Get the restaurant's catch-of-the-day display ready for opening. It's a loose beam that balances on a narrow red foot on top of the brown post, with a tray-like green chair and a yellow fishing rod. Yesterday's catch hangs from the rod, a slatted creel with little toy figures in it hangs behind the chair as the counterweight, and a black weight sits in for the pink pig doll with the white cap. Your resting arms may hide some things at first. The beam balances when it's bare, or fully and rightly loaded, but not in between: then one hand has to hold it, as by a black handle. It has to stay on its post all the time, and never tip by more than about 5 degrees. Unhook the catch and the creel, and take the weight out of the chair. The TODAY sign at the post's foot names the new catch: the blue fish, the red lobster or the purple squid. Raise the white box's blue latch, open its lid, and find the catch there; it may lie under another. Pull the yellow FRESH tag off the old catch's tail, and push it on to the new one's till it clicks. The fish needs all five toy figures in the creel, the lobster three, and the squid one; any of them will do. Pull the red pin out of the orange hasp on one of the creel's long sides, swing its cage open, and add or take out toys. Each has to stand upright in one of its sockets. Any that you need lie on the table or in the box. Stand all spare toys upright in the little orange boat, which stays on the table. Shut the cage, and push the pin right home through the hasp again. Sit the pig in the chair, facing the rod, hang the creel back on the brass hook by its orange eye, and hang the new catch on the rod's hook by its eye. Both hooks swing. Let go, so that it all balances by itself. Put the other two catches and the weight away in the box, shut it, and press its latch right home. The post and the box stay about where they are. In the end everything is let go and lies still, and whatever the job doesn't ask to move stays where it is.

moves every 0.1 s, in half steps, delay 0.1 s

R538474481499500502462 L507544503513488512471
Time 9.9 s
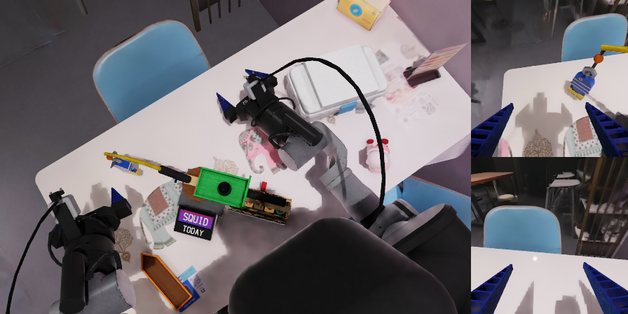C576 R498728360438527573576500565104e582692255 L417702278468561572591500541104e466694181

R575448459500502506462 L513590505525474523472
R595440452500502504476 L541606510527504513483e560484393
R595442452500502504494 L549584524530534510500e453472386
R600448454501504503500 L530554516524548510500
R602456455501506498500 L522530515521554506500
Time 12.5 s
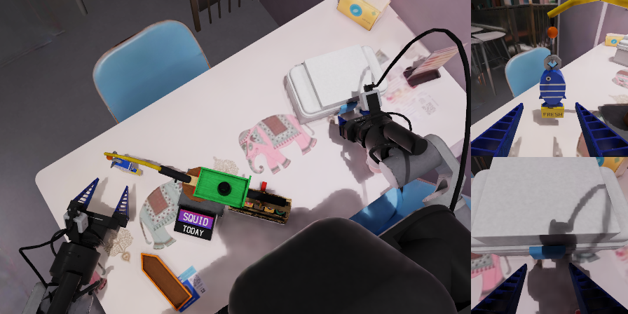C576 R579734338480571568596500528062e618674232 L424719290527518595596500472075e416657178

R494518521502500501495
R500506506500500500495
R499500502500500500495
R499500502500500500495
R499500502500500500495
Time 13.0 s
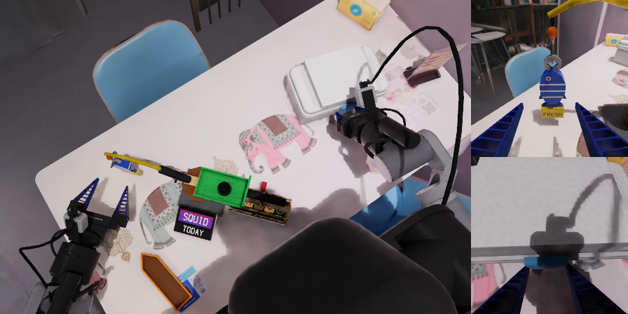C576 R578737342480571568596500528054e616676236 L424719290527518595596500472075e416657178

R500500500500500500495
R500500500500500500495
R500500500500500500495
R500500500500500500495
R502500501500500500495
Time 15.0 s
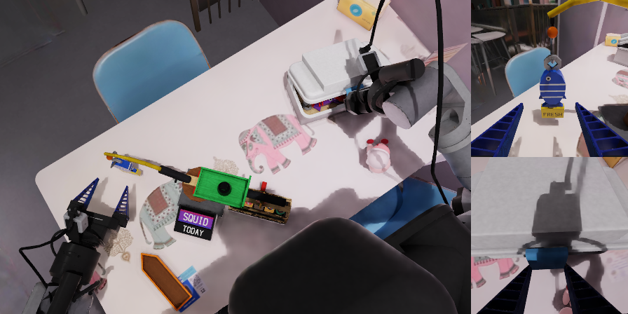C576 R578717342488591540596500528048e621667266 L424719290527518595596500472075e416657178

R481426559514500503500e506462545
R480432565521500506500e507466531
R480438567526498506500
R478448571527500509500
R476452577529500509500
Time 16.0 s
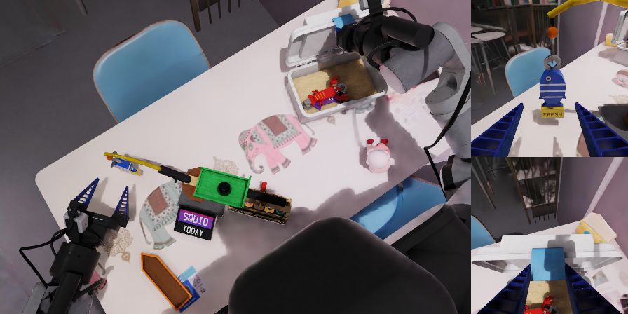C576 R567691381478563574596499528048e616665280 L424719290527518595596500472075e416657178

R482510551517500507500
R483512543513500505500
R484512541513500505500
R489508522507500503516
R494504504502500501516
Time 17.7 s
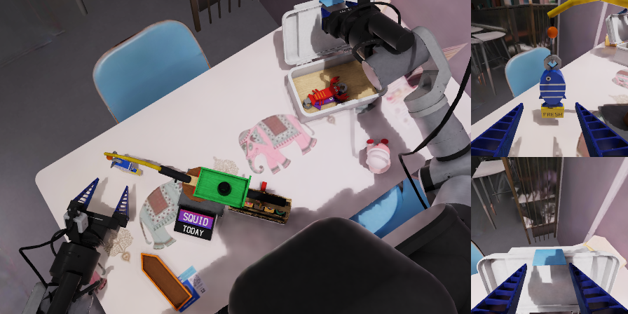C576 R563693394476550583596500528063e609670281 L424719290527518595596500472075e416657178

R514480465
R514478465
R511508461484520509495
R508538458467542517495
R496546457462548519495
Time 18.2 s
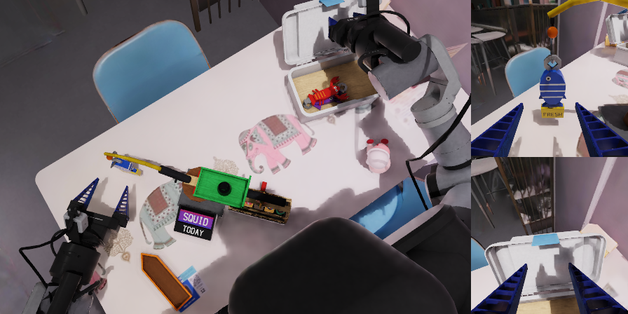C576 R566693384483556581598506516060e610671278 L424719290527518595596500472075e416657178

R496546457462550519495
R497548458462550519495
R499550459460548519495
R502550458460550519495
R502550458460550519495
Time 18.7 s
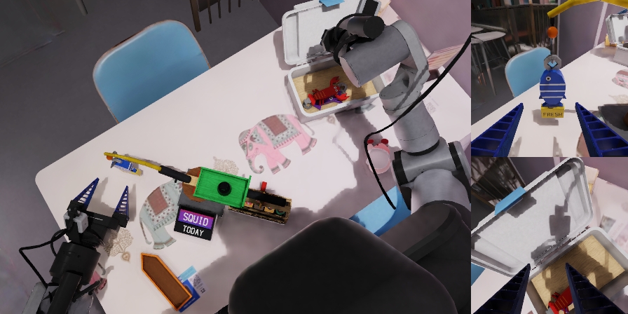C576 R566706372504581558591521465052e596674286 L424719290527518595596500472075e416657178

R502552458460550519495
R502552458460552519495e477484525
R501552455460550519500e500474526
R507550455461550517500
R509550456460550519500
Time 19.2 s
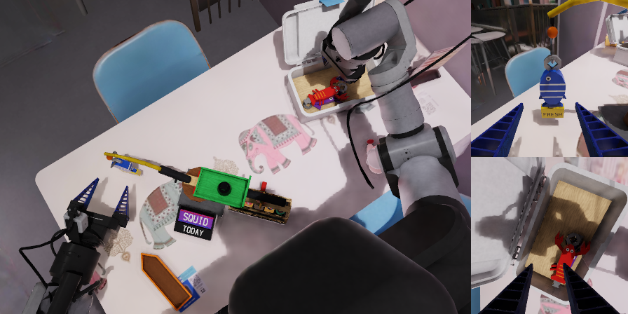C576 R565719360507597522560514421045e589671293 L424719290527518595596500472075e416657178

R507550455460550519500
R508528475477530510500
R505508493493508501500
hold
hold
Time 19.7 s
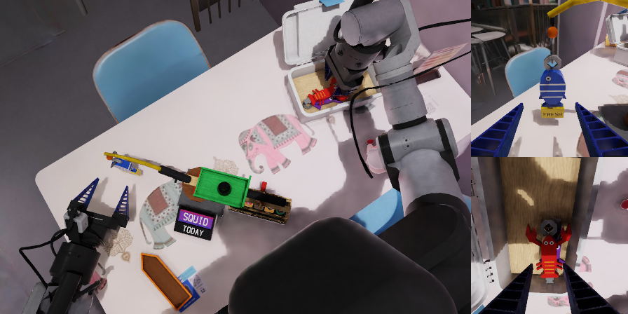C576 R566727354500600500537500407045e588668296 L424719290527518595596500472075e416657178

hold
hold
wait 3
R498522495
R497542492
R497554490
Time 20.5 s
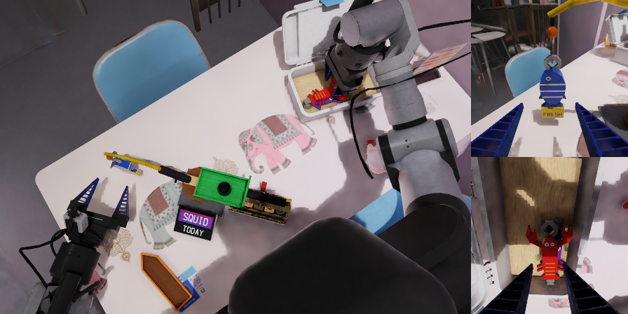C576 R566729354500600501536501407045e588669296 L424719290527518595596500472075e416657178

R500552496e512500496
R500532496498500499467e513494499
R508512497499500497467
R502502501500500500480
R502502501500500500487
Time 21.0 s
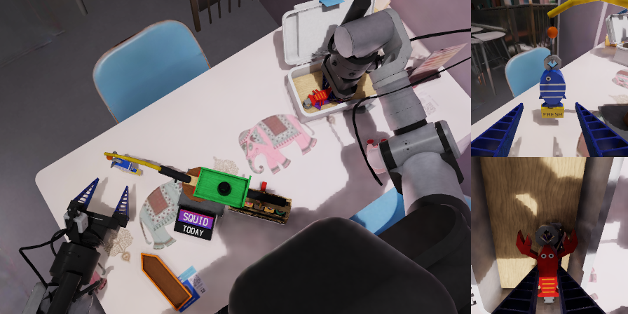C576 R566737353500600500536500407026e590670294 L424719290527518595596500472075e416657178

R502502501500500500487
R500502500500500500487
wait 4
R500480500
R500460500
R522470522502528501490
R540490540502554501490e517474516
R554502543500564500490e517470517
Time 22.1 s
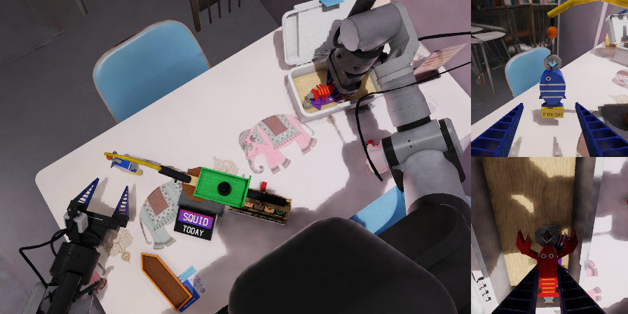C576 R569733355500600500523500403026e590668296 L424719290527518595596500472075e416657178

R556502542500564500490
R553504540500564500490
R552502542500564500490
R533522530499544502490
R517542516499524502490
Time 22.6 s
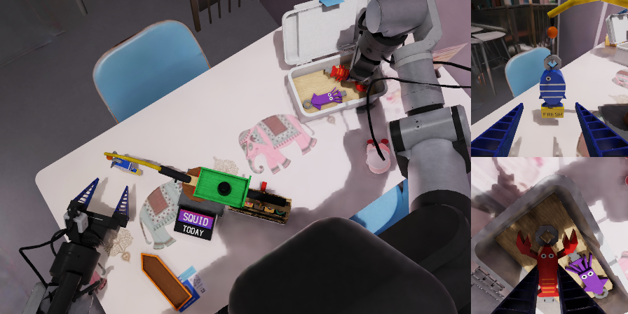C576 R583735366501600500466500406026e591661300 L424719290527518595596500472075e416657178

R503538503500510500490
R496524499
R496510500500500500514
R496504499499500502512
R496500500499498502509
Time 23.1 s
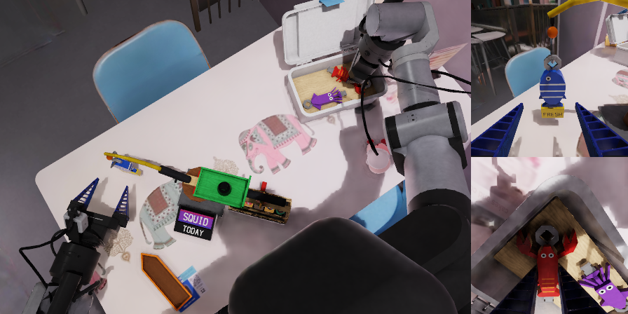C576 R585741367501600500459500409032e589660302 L424719290527518595596500472075e416657178

hold
hold
hold
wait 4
R498480499
R500460500
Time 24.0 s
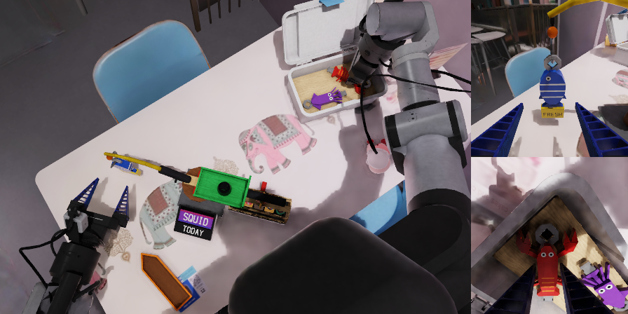C576 R584741367500600499460499408037e589660302 L424719290527518595596500472075e416657178

R505448504
R505448504
R480442464501498509508
R456434426498494521508
R451442407500492522505
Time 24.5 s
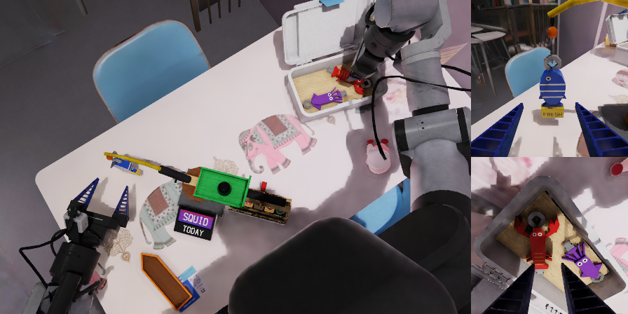C576 R580727361494600498461496408042e595662298 L424719290527518595596500472075e416657178

R450450405503496519500e567534430
R448458397502494516500e578514430
R457464399503492510500
R450462400500490506500
R443456400494488504500e544478477
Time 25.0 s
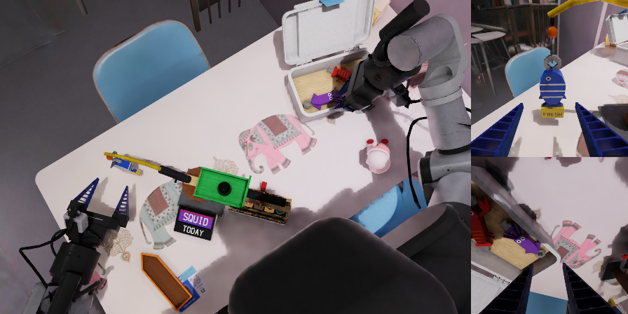C576 R563714333477597496467489406044e609668283 L424719290527518595596500472075e416657178

R443450406492486499500e537458504
R441448410488484497500
R438448413486484497500
R435446416486484497500e493452551
R433452415485486494500e480454556
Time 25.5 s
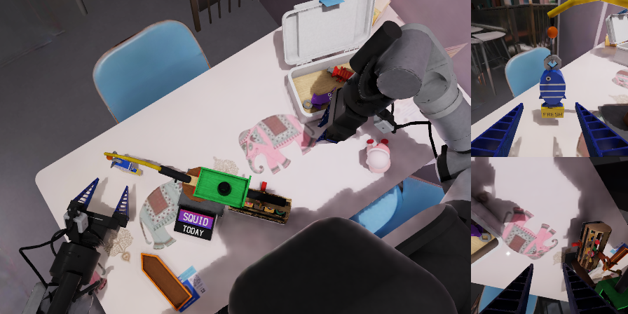C576 R548702310478596482477477405044e613661286 L424719290527518595596500472075e416657178

R431460414486490492500
R429472407487494490500
R429480403487496488500e442474554
R431496399492502488500e439470551
R438510402495508485500
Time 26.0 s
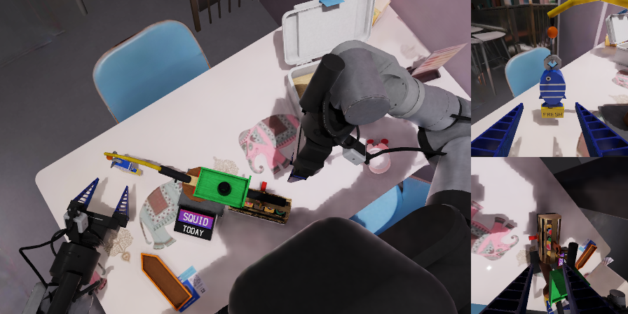C576 R529694286486594468477466409044e602655299 L424719290527518595596500472075e416657178

R464508438497502490500
R490502483e485492511
R500502504e505488504
R502500505
hold
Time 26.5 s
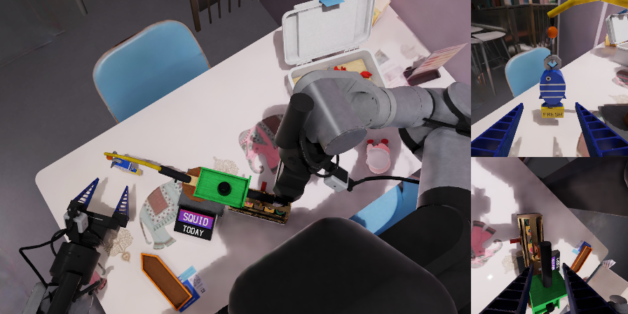C576 R523695276491594467473465410044e593654304 L424719290527518595596500472075e416657178

hold
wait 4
R499518493
R498538488500498500500
R500546478e517494496
R498546478e517484500
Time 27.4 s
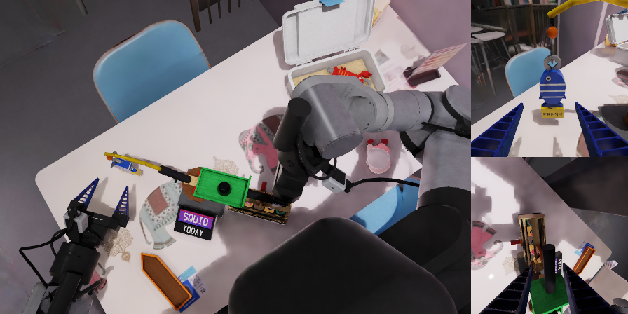C576 R522700275490594467474466410044e594655303 L424719290527518595596500472075e416657178

R502528490502498501463
R502508494500498500463
R501500496500500500476
R501500496500500500489
R501500498500500500489
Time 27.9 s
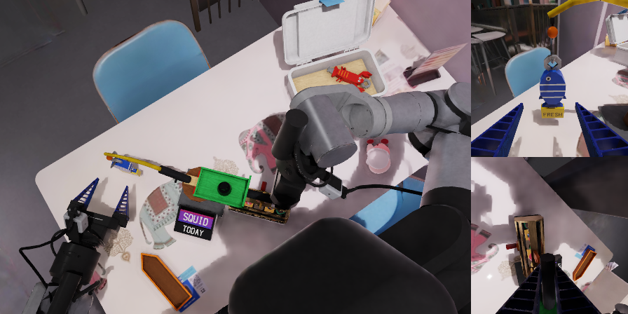C576 R522705273490594467474466410019e596653303 L424719290527518595596500472075e416657178

R501500498500498500489
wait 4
L511500515
L520500532502500501500
L522496541
L513500542
L507504542
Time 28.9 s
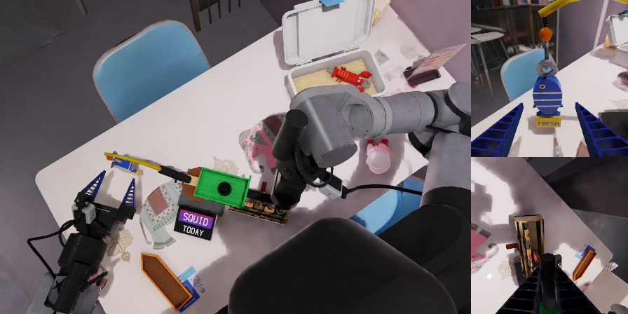C576 R522705273490594467475466409019e596653303 L428719296528517595596500472075e417659181

L507504542
L504504523500500500460
L499500508500500500460
L496502500499500502470
L497498501501500503486
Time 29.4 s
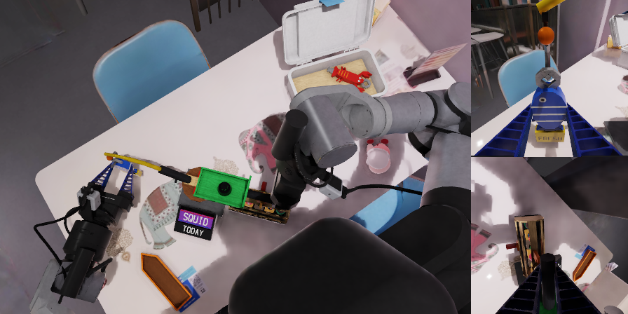C576 R522705273491594467475466409019e596653303 L430720302527517595596499472046e418662186

L497498501502500501486
L497498501500500500486
L500500500
hold
hold
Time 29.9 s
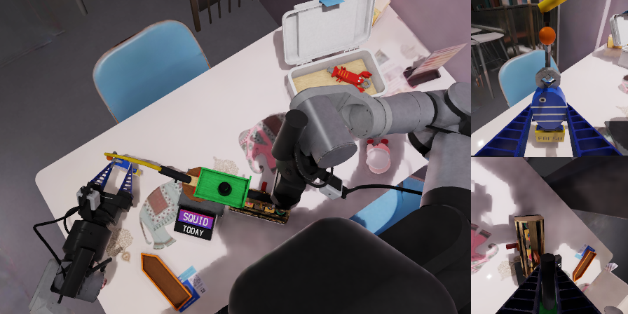C576 R522705273491594467475466409019e596653303 L429720302527517595596500472046e417660186

hold
L499494497495500502490
L499488493488500504490
L496488488478500506490
L500488485471500508490
L500488485468502509490
L502488484468502509490
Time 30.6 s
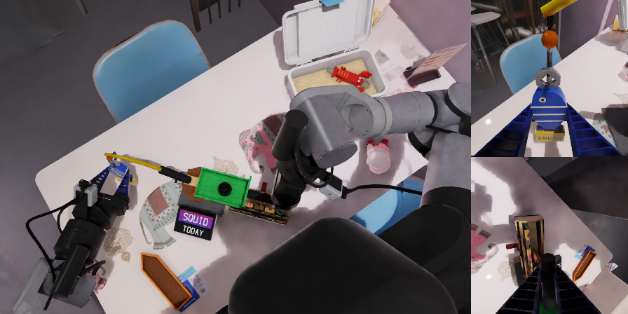C576 R522705273491594467475466409019e596653303 L428719299525536590596500473046e413650184

L499488482466502510490
L499486482466502510490
L495482481479502509490
L496480479490502504490
L493486474
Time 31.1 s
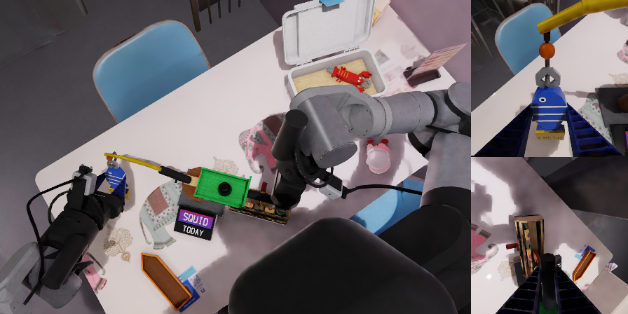C576 R522705273491594467475466409019e596653303 L427717293522560577596500472046e409629190

L493484475
L493486474
L494486476
L498490488
L501494498
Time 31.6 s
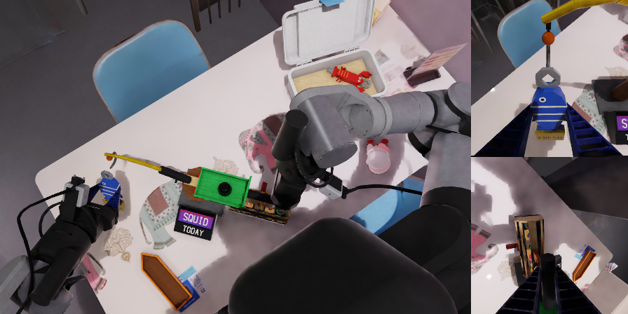C576 R522705273491594467475466409019e596653303 L425714287522561576596500473046e409623185

L502496501
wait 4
L527506459495494507490
L557516417488488513490
L586532403478492513490
L593536412471498512490
